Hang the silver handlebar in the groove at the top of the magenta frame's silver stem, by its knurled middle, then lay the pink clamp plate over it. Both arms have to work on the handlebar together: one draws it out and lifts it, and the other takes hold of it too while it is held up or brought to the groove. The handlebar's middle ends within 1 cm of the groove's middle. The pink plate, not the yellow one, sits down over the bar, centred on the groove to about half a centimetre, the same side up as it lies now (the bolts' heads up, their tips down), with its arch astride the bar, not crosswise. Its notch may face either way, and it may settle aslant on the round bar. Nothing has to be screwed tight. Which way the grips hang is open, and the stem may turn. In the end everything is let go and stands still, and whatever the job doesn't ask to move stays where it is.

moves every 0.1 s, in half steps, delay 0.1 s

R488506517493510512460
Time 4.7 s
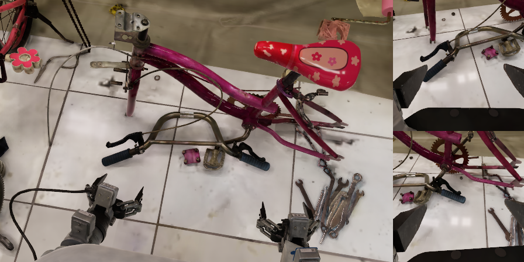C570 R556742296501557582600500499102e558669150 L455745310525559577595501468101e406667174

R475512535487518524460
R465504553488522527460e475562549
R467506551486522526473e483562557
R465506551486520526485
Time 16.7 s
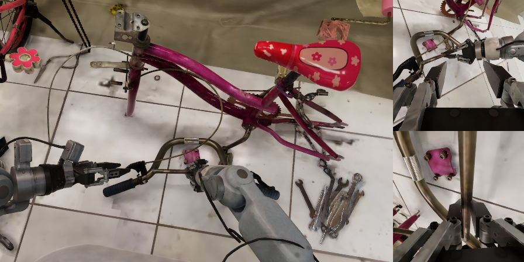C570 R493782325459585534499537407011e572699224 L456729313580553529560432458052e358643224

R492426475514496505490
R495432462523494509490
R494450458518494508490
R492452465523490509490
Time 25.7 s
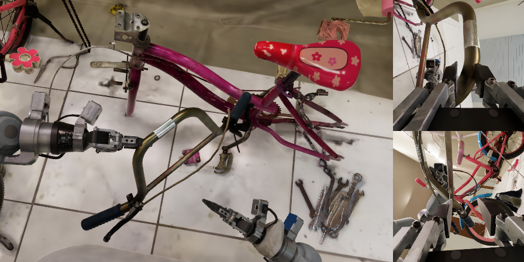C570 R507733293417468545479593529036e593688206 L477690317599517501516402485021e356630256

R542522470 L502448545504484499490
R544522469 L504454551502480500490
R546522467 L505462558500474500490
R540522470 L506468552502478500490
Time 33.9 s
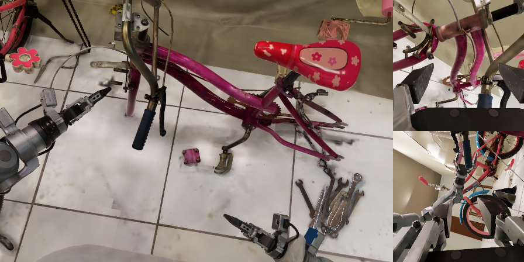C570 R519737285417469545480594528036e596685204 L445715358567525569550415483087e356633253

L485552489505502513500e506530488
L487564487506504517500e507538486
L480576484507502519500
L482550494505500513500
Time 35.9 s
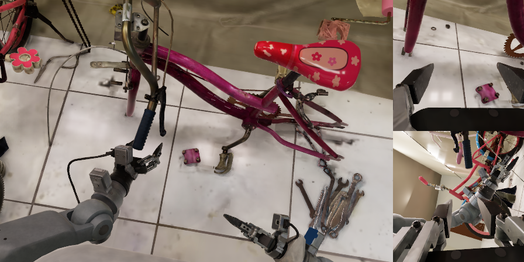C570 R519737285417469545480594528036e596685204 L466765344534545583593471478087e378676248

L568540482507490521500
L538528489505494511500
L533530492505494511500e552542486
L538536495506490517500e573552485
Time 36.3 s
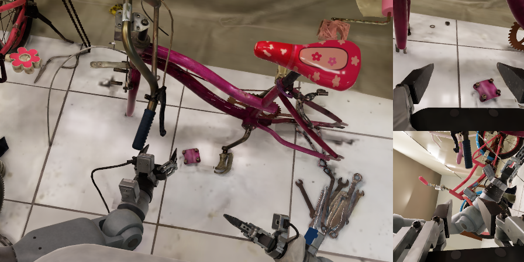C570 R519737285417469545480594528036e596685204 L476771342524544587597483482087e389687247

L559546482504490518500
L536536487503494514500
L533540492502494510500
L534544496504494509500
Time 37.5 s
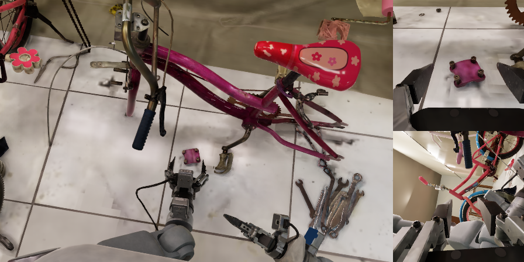C570 R519737285417469545480594528036e596685204 L495789338509541591600500490087e421702245

L506512501
L508512500
L506510501
L502506500
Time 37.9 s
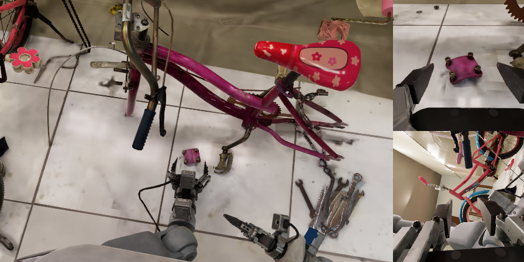C570 R519737285417469545480594528036e596685204 L497792338509541591600500490087e424702246

hold
hold
hold
L503516512508500498489
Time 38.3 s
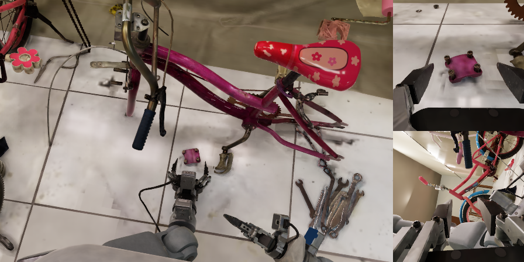C570 R519737285417469545480594528036e596685204 L497792338509541591600500490087e427703246

L504534524518500498489
L495542522513498501492
L486544518503498505500
L488524511
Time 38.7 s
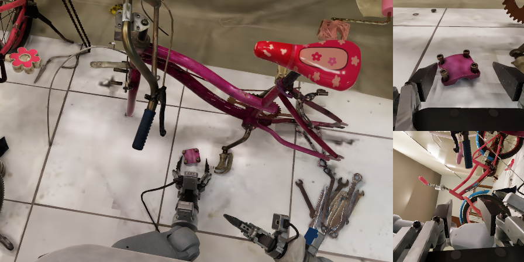C570 R519737285417469545480594528036e596685204 L499797341510533594599499490077e435704247

L491508506
L492502502500500500460
L494502501500500500460
L494502501500498500460
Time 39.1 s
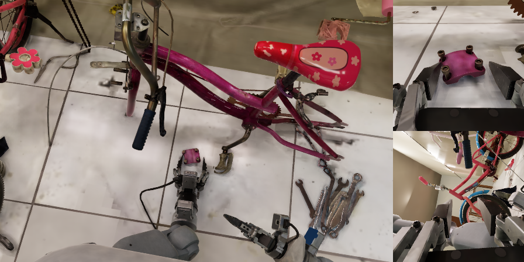C570 R519737285417469545480594528036e596685204 L498799342510533594599500490062e438704248

L496500501500498500460
L498500500500500500460
L498500500500500500460
L494468499
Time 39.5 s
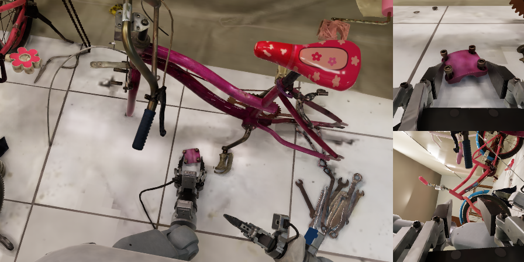C570 R519737285417469545480594528036e596685204 L498799342509533594600500490057e436703248

L492434500
L485406495500502498490
L483394488501506496490
L456398478501508496490e377468467
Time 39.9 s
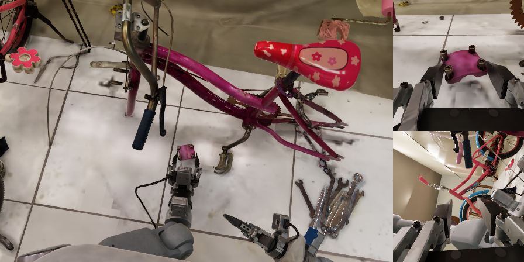C570 R519737285417469545480594528036e596685204 L491784342509534594599502490057e419700246

L441408469499510496490e376458463
L426418464499510496490
L424420466499512496490
L424426464499512496490
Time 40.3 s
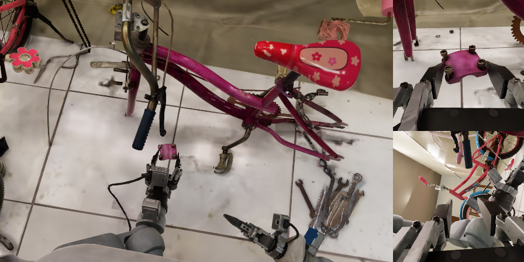C570 R519737285417469545480594528036e596685204 L478770337515534593599501484057e397692242

L422424465500510498490
L421426463498510499490
L422426465498512499490e408400485
L420426467500512498490e415392487
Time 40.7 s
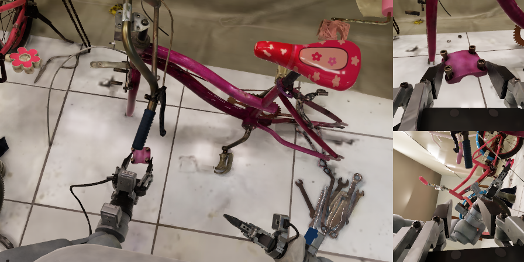C570 R519737285417469545480594528036e596685204 L460757330522536591597501476057e375674240

L418428466500510498490
L426418474500510498490
L437408484500510498490
L460396505503510497490
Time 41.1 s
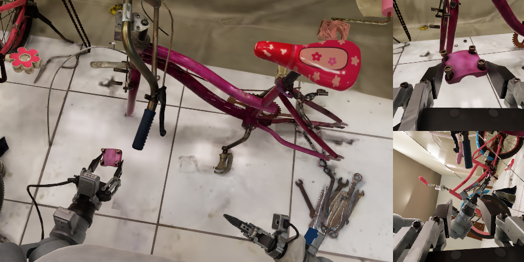C570 R519737285417469545480594528036e596685204 L443742325528536589595500470057e360650241

L478390520505510497490
L500388537505508497490
L515390546505506497490
L526388551507504494490
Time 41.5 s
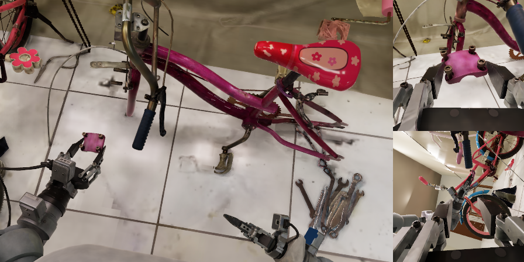C570 R519737285417469545480594528036e596685204 L438721330533534588594500465057e355627249

L525388554509504496490
L525388554509506496490
L525390556507506496490
L525390556507504496490
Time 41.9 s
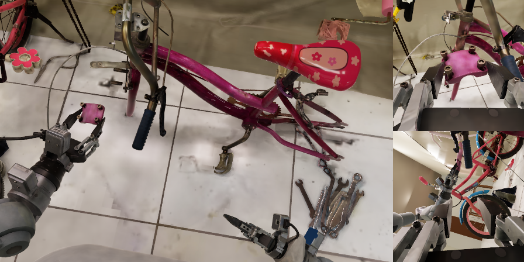C570 R519737285417469545480594528036e596685204 L442698342536529589593499462057e355611253

L525388554509504496490
L525390556510504498490e513432511
L526390558510504498490e514438505
L536404566506504501490
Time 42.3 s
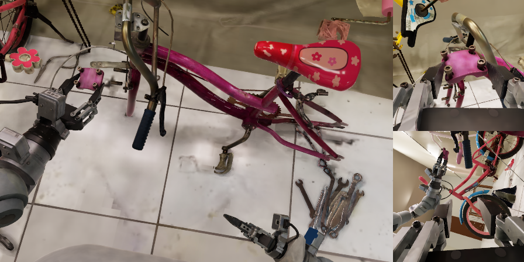C570 R519737285417469545480594528036e596685204 L445678353538524589592499461057e356603254

L539416577503500503490
L539440579501496504490
L536462574499492504490
L531478571497490503490
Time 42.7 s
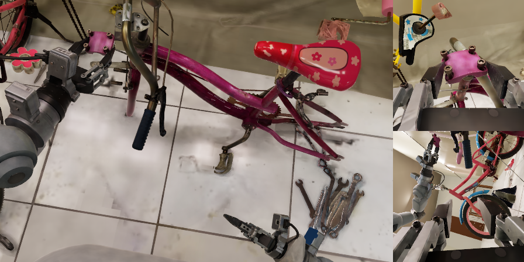C570 R519737285417469545480594528036e596685204 L453669367535529589593503462057e356617253

L518476549502494500490
L517486547500494500490
L521508546495492505490
L527504547497492503490
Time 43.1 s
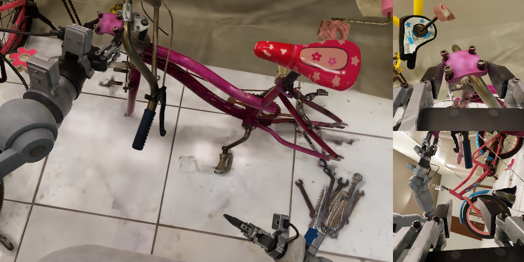C570 R519737285417469545480594528036e596685204 L457668377530532590594505467057e361648255

L522502540497494503490
L511502522
L508500519499498502490
L510504518499496502490e512498532
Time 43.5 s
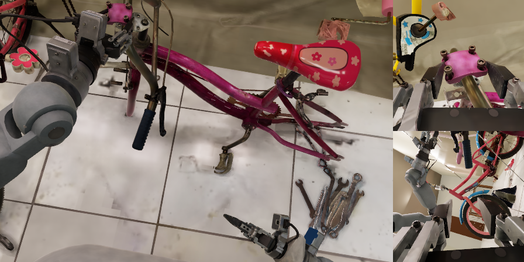C570 R519737285417469545480594528036e596685204 L460669382526534590595506470057e368658263

L511504520499496502490e510494535
L510504516
L508502515
L507504513499498502490
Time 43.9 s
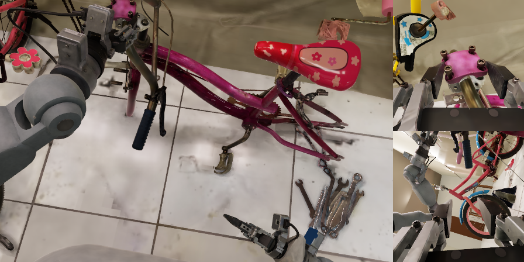C570 R519737285417469545480594528036e596685204 L462669385525535590596507471057e370658267

L507504513e506490527
L509502512498498500490e502482526
L502500508
hold
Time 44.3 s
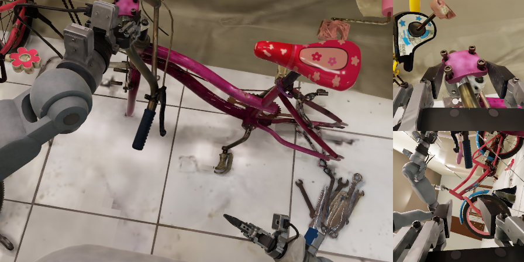C570 R519737285417469545480594528036e596685204 L463670388523536590596507473057e371658271

hold
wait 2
L499514504502498501490
L500526508502494501490
L501528504
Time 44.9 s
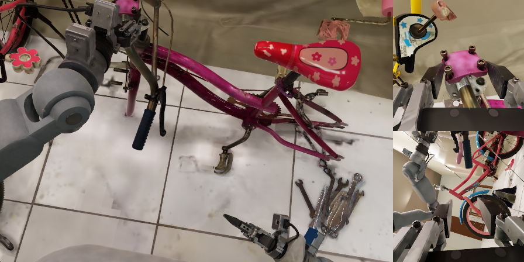C570 R519737285417469545480594528036e596685204 L463671389521535591596508474057e372658272

L502522501e499496506
L497518505502496500490e497492505
L497520505
L500516502
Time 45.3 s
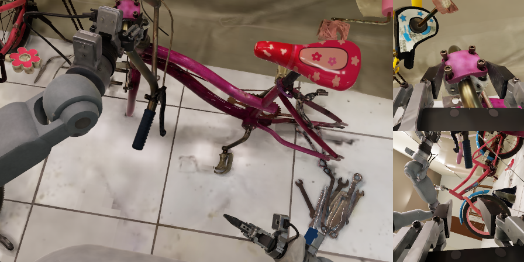C570 R519737285417469545480594528036e596685204 L463675389519535592597508477057e373659272

L500514502
L500516500
L500520500
L500516500
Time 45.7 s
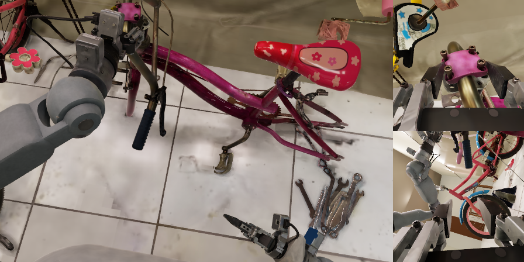C570 R519737285417469545480594528036e596685204 L463678390519535592597508477057e373659272

L501510498
hold
hold
hold
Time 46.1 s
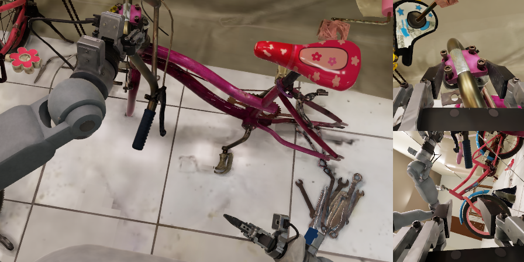C570 R519737285417469545480594528036e596685204 L463679390519535592597508477057e373660272

L501502498
L501502496
L501502496500498500519
L500502498500498500519
L501502498500500500517
L500502498500500500506
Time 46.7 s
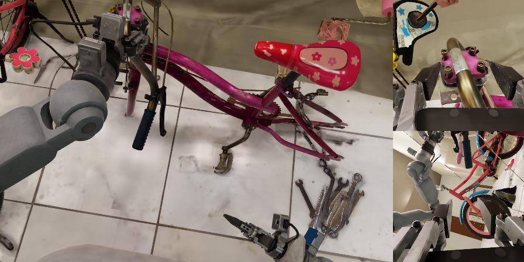C570 R519737285417469545480594528036e596685204 L463679389518535592597508478072e373660272

hold
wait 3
L498490490
L495480479504500499500
L493466469510502498500
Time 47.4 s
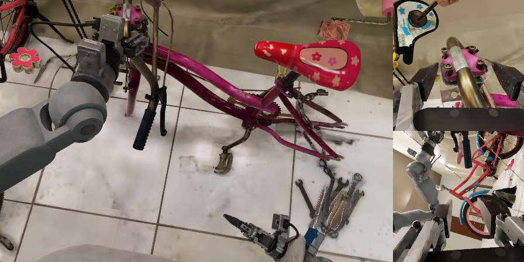C570 R519737285417469545480594528036e596685204 L462678387518534592597508478075e372658270

L493464463512502497500
L494462456516500496500
L495462454519500495500
L499482469510502498500
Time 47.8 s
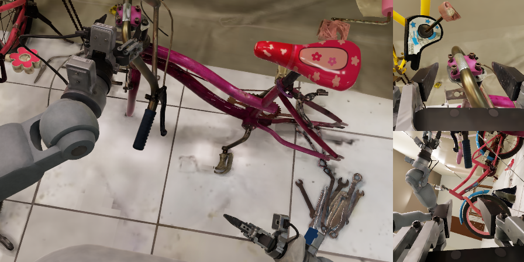C570 R519737285417469545480594528036e596685204 L461671380518524595597508479075e368655266

L503500487
hold
hold
hold
R507524519496500491464
